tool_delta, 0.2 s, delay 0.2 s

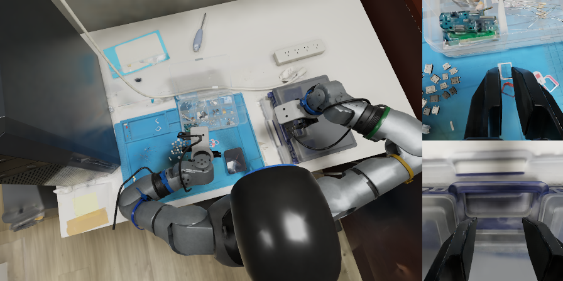R 252 630 201, -8 100 -4, -26 2 97, 42. L -29 679 149, -4 75 66, 100 0 7, 11. Camera 709, 0 98 21, 100 0 0

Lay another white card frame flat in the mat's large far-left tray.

R500500500500500500499 L515428477493500509489
